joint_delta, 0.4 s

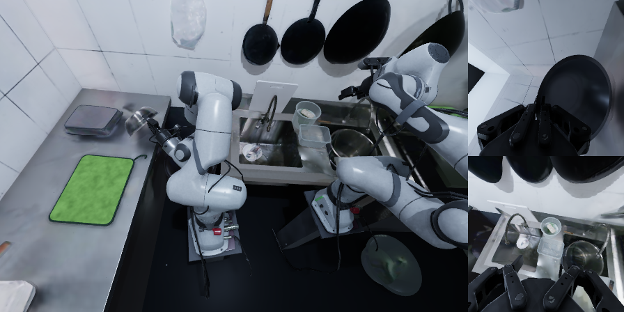R joints -5 -65 -6 -162 -2 127 -9, 348 -366 725, 50 -1 -87, -1 -100 1, 88. L joints -15 47 23 -141 136 75 -107, 528 585 497, 70 60 39, 29 26 -92, 10. Camera -259 311 1274, 53 -16 -83, -17 -98 8

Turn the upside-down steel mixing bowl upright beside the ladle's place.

L504491498499495503509490
